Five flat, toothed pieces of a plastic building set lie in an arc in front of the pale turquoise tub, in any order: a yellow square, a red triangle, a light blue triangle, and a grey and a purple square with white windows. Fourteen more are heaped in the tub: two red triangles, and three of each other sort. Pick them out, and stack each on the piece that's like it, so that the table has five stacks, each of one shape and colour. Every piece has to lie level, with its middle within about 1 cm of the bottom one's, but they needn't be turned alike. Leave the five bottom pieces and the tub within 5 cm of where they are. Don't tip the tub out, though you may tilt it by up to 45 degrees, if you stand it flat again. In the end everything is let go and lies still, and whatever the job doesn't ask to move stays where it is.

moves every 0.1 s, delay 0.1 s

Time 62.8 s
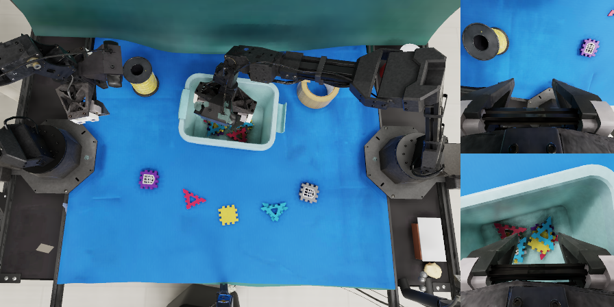C578 R497689312481590461406494534060 L432662317520598504513501401060

R496489503500500503500
R496490503500500503500
R497491503
R498492502
R499494501
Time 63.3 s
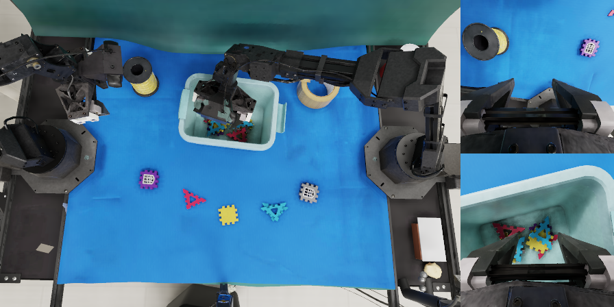C578 R496688312479590461406493534060 L432662317520598504513501401060

R498495501
R499497500
R500498500
hold
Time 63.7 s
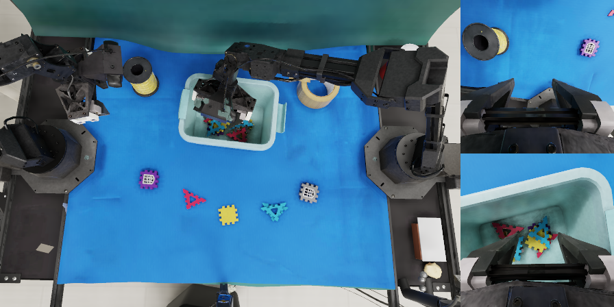C578 R496687313478590461406492534060 L432662317520598504513501401060

hold
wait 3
R501509501499500498494
R502518503498501495494
R501529504498501495500
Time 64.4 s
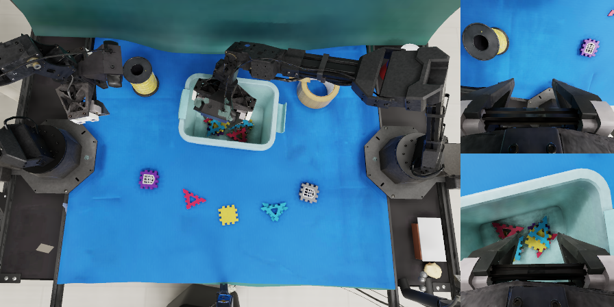C578 R496687313478589461406492534057 L432662317520598504513501401060

R501538503498501494500
R500534503499501496500
R499528501499501497500
R499520500
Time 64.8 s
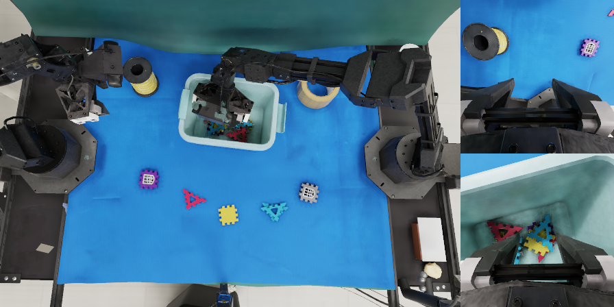C578 R496695314482590460406496535055 L432662317520598504513501401060

R499516500
R500512499
R500510500
R501509500
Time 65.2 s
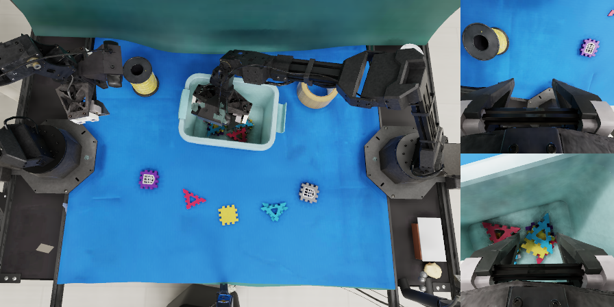C578 R495698314482590460406497535055 L432662317520598504513501401060

R501509500
R501508500
R501507500
R501505500
R500502500
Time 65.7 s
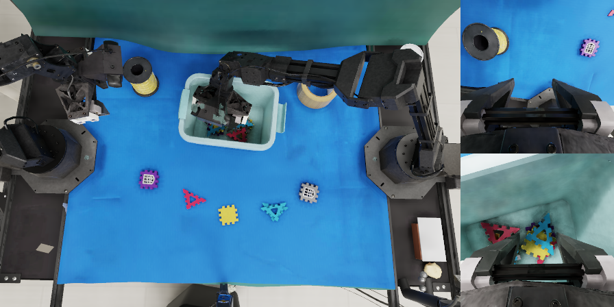C578 R496700314483590459406498535055 L432662317520598504513501401060

hold
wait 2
R500500500500500500494
R500500500500500500494
R501500500500499500488
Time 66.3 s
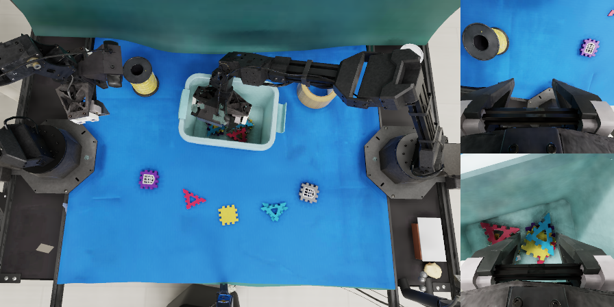C578 R496700314483590459406498535051 L432662317520598504513501401060

R500500500500500500488
R500500500500500500488
R500500500500500500488
R500500500500500500494
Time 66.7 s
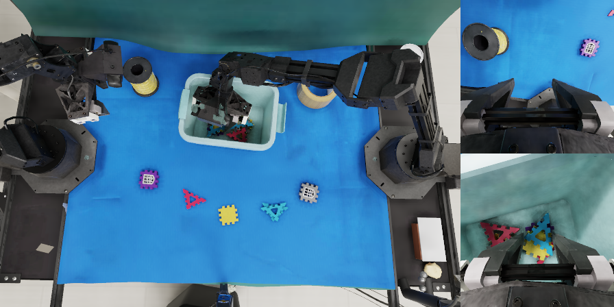C578 R496700314483590459406498535041 L432662317520598504513501401060

R500500500500500500494
R500500500500500500494
R500500500500500500504
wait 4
R500489500
R500478500
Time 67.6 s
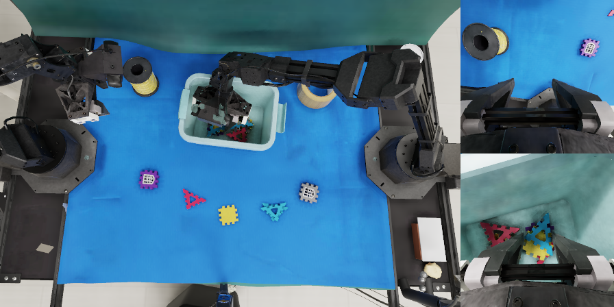C578 R496700314483590459406498534041 L432662317520598504513501401060

R500456500
R499434501
R502423495502506501500
R506423490504513500500
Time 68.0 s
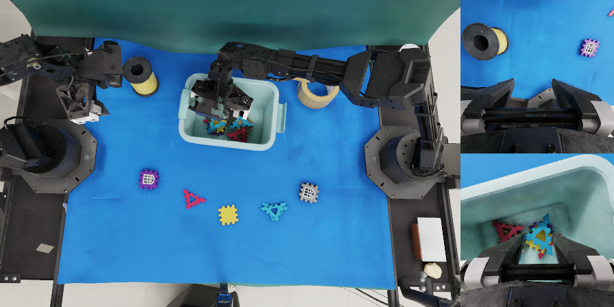C578 R496687313484590459407500536041 L432662317520598504513501401060

R517437473506519499500
R526451456506522498500
R534474442506525498500
R538491438505527499500
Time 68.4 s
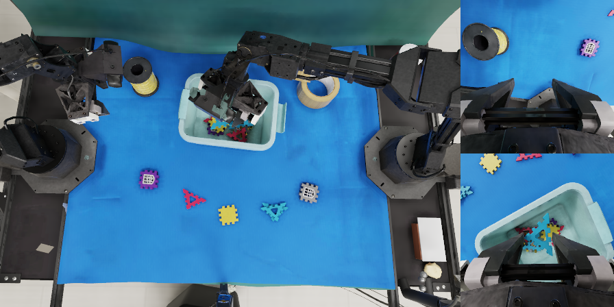C578 R502667305477592469419500559041 L432662317520598504513501401060

R540506441505529500500
R539514443505531501500
R539523445504531502500
R538528446504530503500
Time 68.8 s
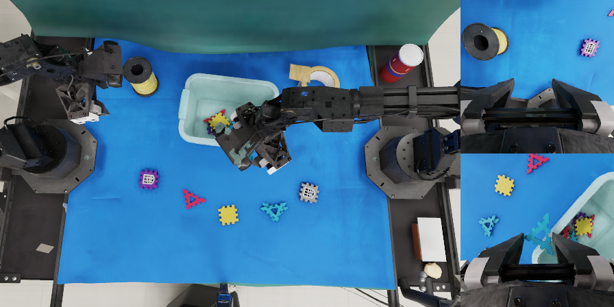C578 R514668285468593484449498586041 L432662317520598504513501401060

R537533449503529504500
R535536451503527505500
R533541455503523506500
R532546457503520506500
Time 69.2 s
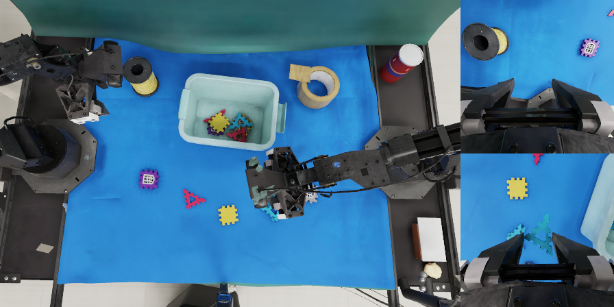C578 R526679266461592499489497599041 L432662317520598504513501401060

R525546469503514505500
R519545478503508503500
R512538491503503501500
R508533498
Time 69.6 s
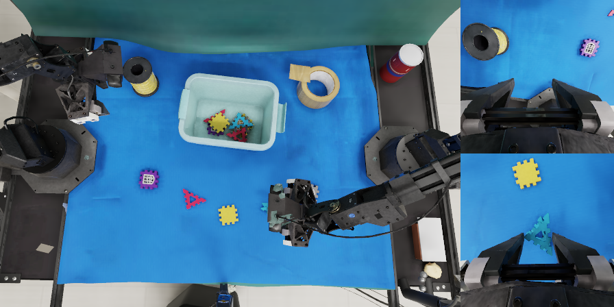C578 R533692254456590507511497599041 L432662317520598504513501401060

R506524501503497499500
R505518501502497499500
R506512501502498499500
R507509501
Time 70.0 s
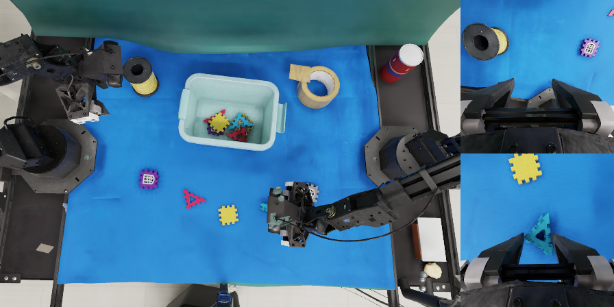C578 R533698254455589508511497599041 L432662317520598504513501401060

R507508501502498498500
R507507501502498498500
R507507501502498498500
R507507501502498498500
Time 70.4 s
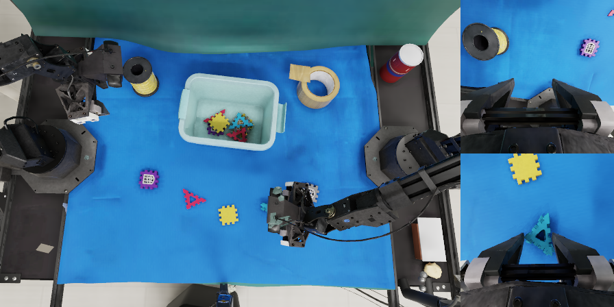C578 R533698254455589508511497599041 L432662317520598504513501401060

R505506501
R503504500
R501502500
hold
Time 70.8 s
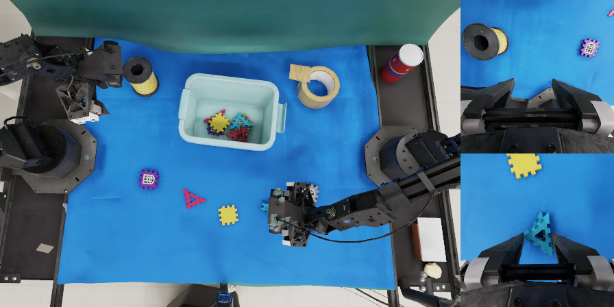C578 R534700254457590509510495599041 L432662317520598504513501401060

hold
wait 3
R500499500500500500520
R499499500500500500520
R499498500500500500514
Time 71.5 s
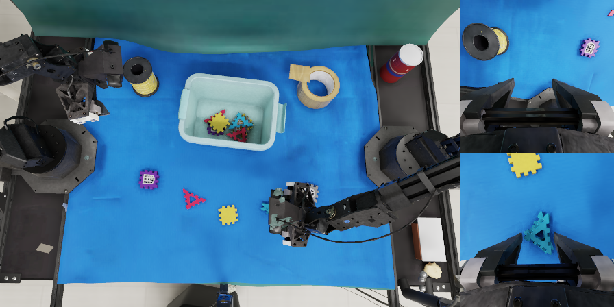C578 R534700254457590509510495599053 L432662317520598504513501401060

R499497500
R499488501
R497478502500499500500
R488459514500495499500
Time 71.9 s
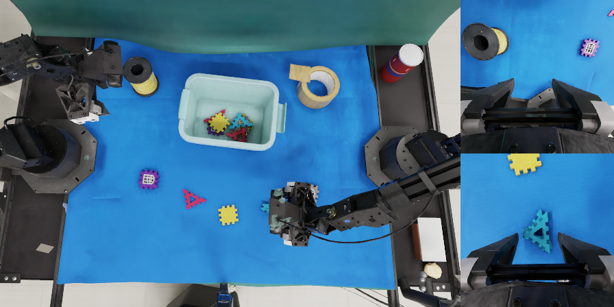C578 R535699255458590509508493599060 L432662317520598504513501401060

R478446525499492498500
R469443539499491496500
R466446545499489495500
R465452548499487494500
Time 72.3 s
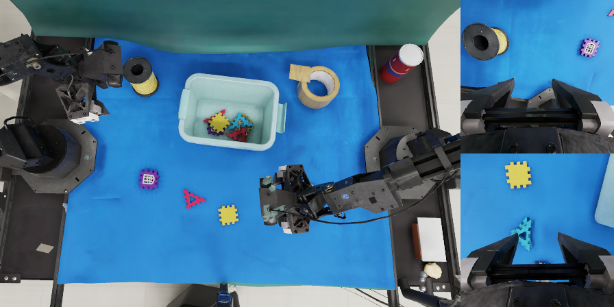C578 R530685265462592507491489599060 L432662317520598504513501401060

R464455549498485494500
R462462552498484494500
R462468554498483494500
R460476556498483494500
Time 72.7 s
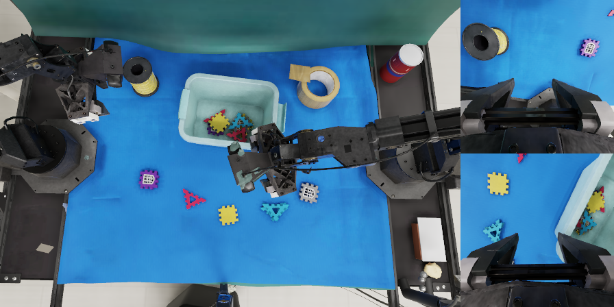C578 R518672283471596501468489594060 L432662317520598504513501401060

R459482558498482495500
R460496557498483495500
R461507557497483496500
R468527547497484496500
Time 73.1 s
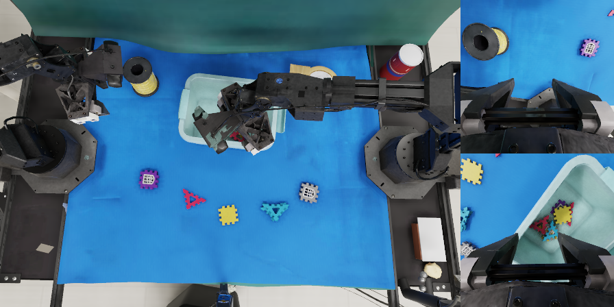C578 R506670303480598494445494583060 L432662317520598504513501401060

R474541538497486497500
R482542523498489499500
R487537512498492501500
R490522504498496502500
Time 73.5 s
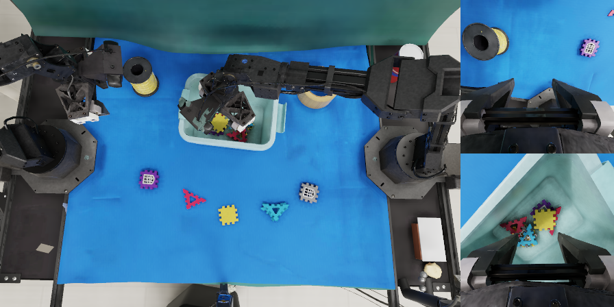C578 R499686316488599490431499572060 L432662317520598504513501401060

R493512502499498502500
R494501502
R494495502499501503500
R495493502499501503500
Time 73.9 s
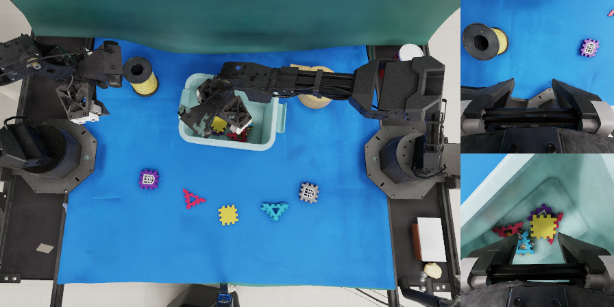C578 R498693316489599488428500569060 L432662317520598504513501401060

R495491502499501503500
R496492502
R496492503
R496492502
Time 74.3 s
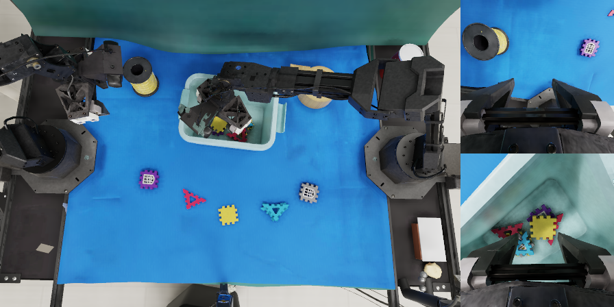C578 R498693316489599488428500569060 L432662317520598504513501401060

R497493501
R498494500
R498495500
R498495500
R499496500
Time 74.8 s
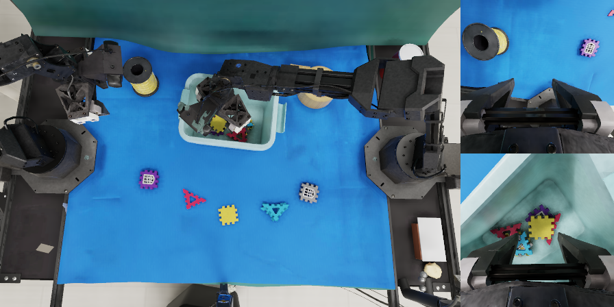C578 R497692316488598487428500570060 L432662317520598504513501401060

R500496500
R500498500
hold
hold
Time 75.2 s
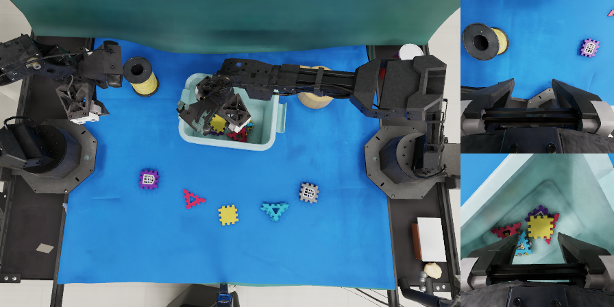C578 R497691316487598488428499570060 L432662317520598504513501401060

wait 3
R499507500
R497514499
R496522500
R498530499
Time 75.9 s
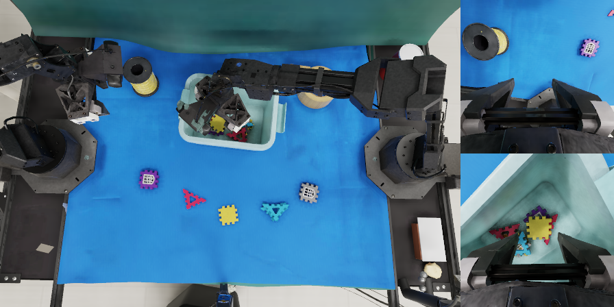C578 R496692316485598488429498570060 L432662317520598504513501401060

R499529500
R501525499
R502520499499501497500
R503517498
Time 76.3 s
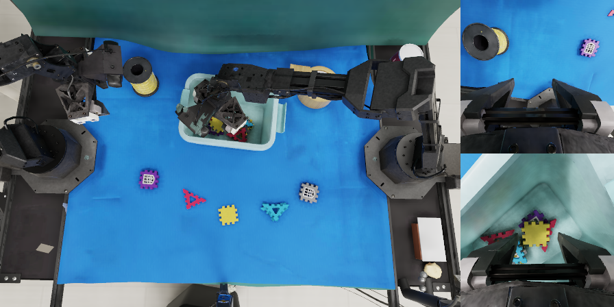C578 R495697317485598488429497570060 L432662317520598504513501401060

R503514499
R503511498
R502511498
R503512498
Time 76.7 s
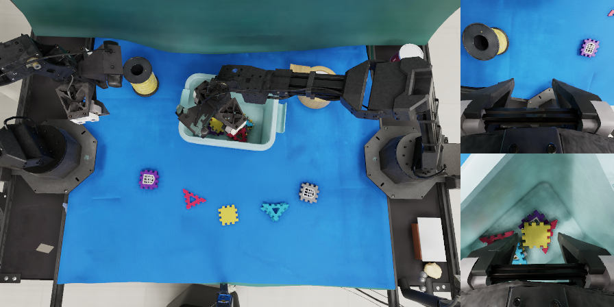C578 R495699317485598488429498570060 L432662317520598504513501401060

R502509499
R501504499
R501502499
hold
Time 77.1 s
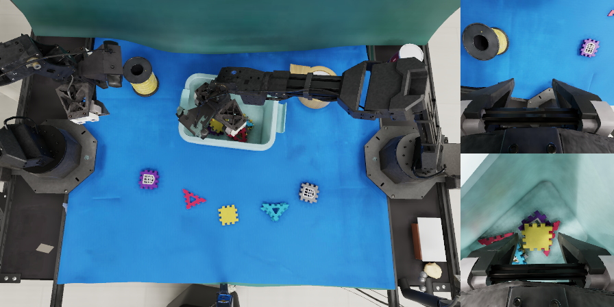C578 R495701317487598488429499570060 L432662317520598504513501401060

hold
R501501500500500500494
R501500500500500500494
R501501500500500500488
R501500499500500500488
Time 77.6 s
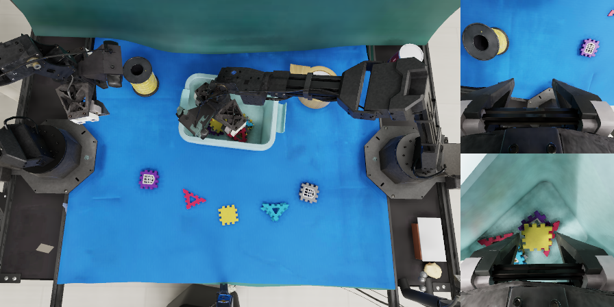C578 R495701317487598488429499570053 L432662317520598504513501401060

R501500500500500500488
R501500500500500500488
R500499500500500500488
R500499500500500500494
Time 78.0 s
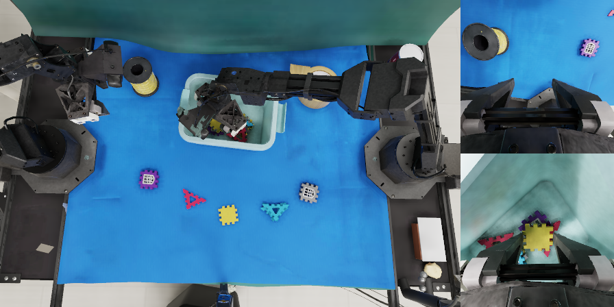C578 R495701317487598488429499570044 L432662317520598504513501401060

R500499500500500500494
R500499500500500500494
R500499500500500500504
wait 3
R500488500
R500477500
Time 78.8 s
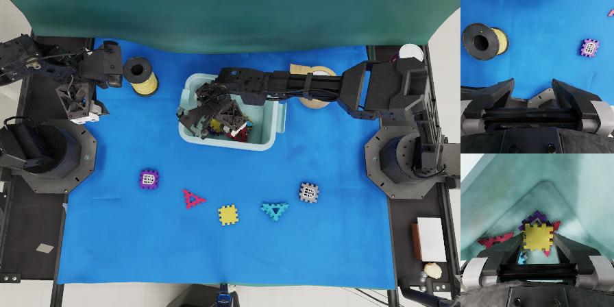C578 R496701317487598487429500570044 L432662317520598504513501401060

R499454499500501500500
R496432500501503502500
R496422492502507503500
R497422482502510503500
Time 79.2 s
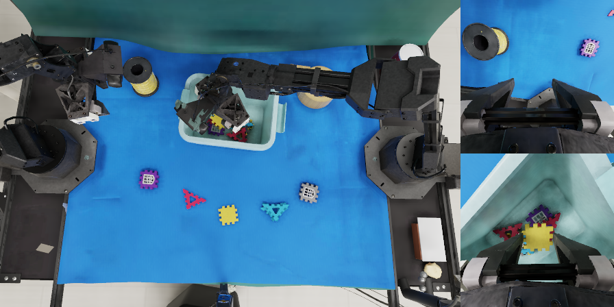C578 R497688316490599487432503573044 L432662317520598504513501401060

R501435463502511503500
R504445448502512503500
R507466436502513502500
R512485430502514501500
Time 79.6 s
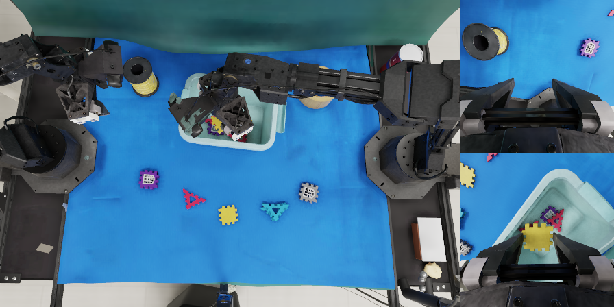C578 R498668304486599490446501584044 L432662317520598504513501401060

R512503431501514501500
R512513432501514502500
R511523437501514502500
R511529439501514502500
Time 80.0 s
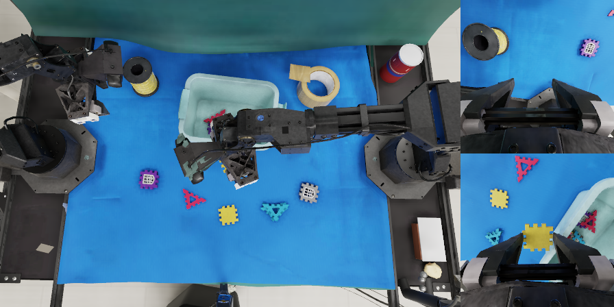C578 R503670280485599493464501593044 L432662317520598504513501401060

R510536443501513502500
R509542446501512502500
R506543460501508502500
R504544471501505501500
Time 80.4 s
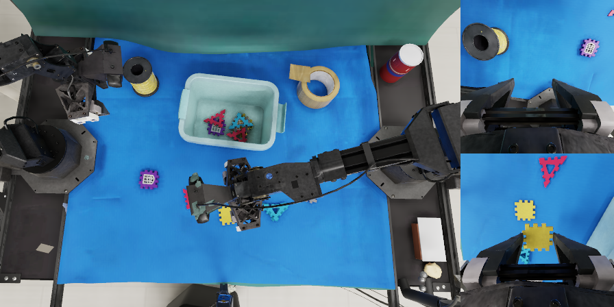C578 R507681260483598496482501598044 L432662317520598504513501401060

R502535486501503500500
R501526494
R500516498
R500510498
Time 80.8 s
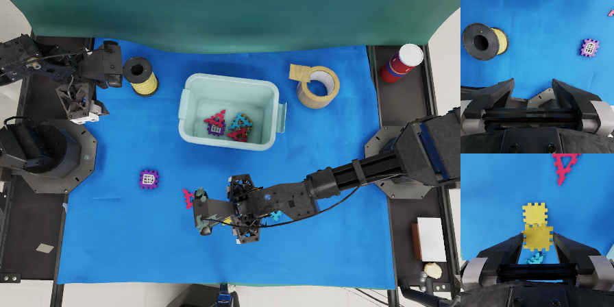C578 R508691255482598497487501599044 L432662317520598504513501401060

R499506498
R500506498
R500504498
R499501499
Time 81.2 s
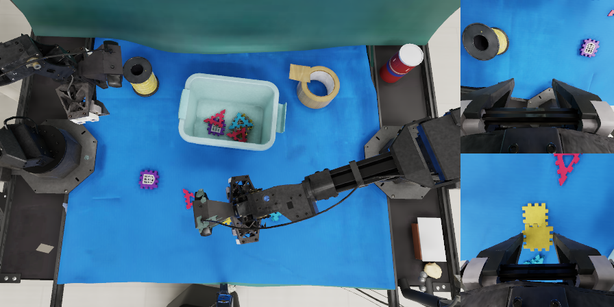C578 R508693254482598497486500599044 L432662317520598504513501401060

hold
hold
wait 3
R492502498500501501500
R485505496
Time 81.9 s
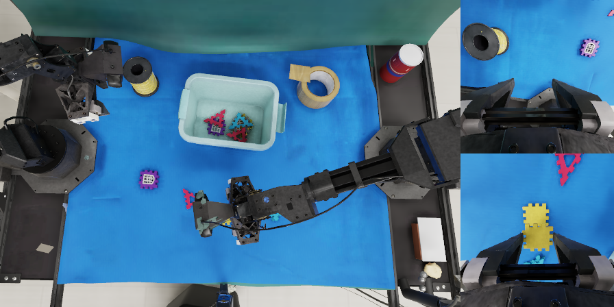C578 R507693254482598497486500599044 L432662317520598504513501401060

R481510494501502502500
R482514494501502503500
R488516495
R492515496
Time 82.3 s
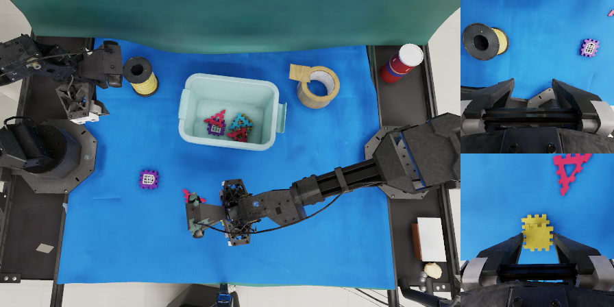C578 R503699253482598499488499599044 L432662317520598504513501401060

R496510497
R496505497
R497502498
R499500498
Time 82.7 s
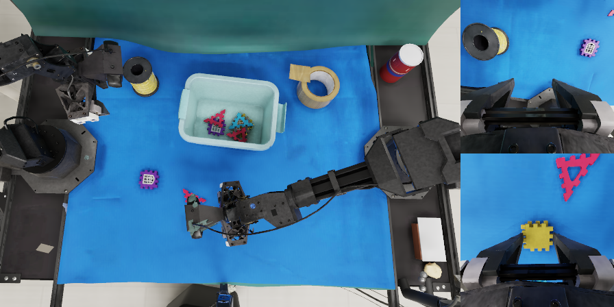C578 R502702253481598499488499599044 L432662317520598504513501401060

R499498498
R499498498
R499498498
R499498498
R499498498
R499498499
R499498499
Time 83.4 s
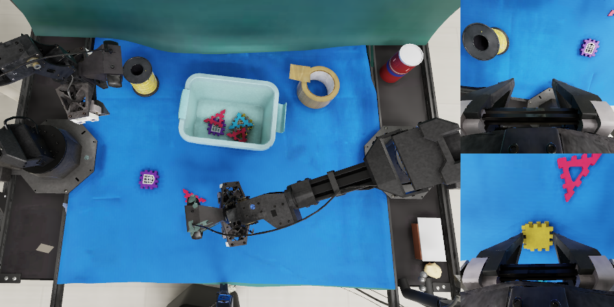C578 R502703253481598499488499599044 L432662317520598504513501401060

R498498500
R499498500
hold
R499499500500500500518 L510497500499499501500
R499497500500500500517 L521494501499498501500
R499498501500500500512 L541491501499496502500
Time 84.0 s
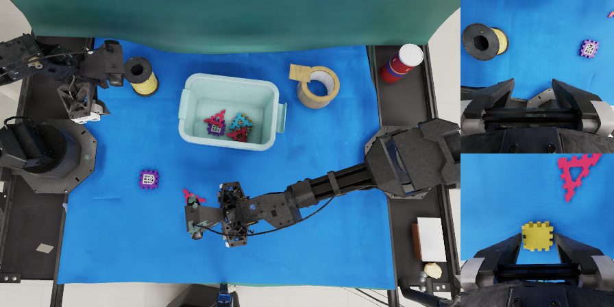C578 R502703253481598499488499599054 L434661318520598503515501401060

R499497500 L557488502499494503500
R503489502 L566490502499492504500
R505481504 L568493503499491504500
R520470517499502501500 L567497503500490504500
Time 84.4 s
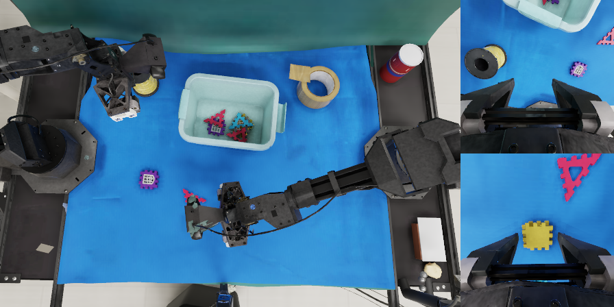C578 R502701253481598499488499599060 L452659318514599502524499403060

R535466530500503500500 L567501503500489505500
R545468539500505500500 L565509502500489505500
R548471543500506500500 L563516502500489505500
R551475544501506499500 L556527502500489505500
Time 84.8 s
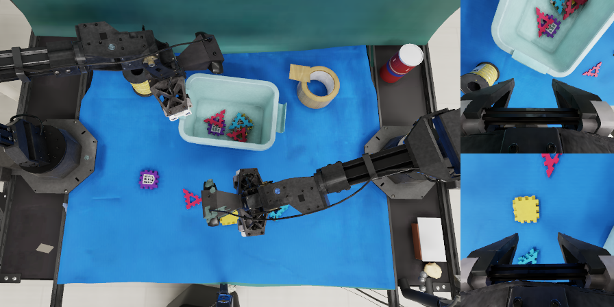C578 R513689261479598499492499600060 L475662318507600502539500408060

R552478543501506499500 L551534502501489504500
R553480543501506499500 L540545502501490504500
R554482543501507499500 L533550502501491503500
R554483543500507498500 L520545501501493501500
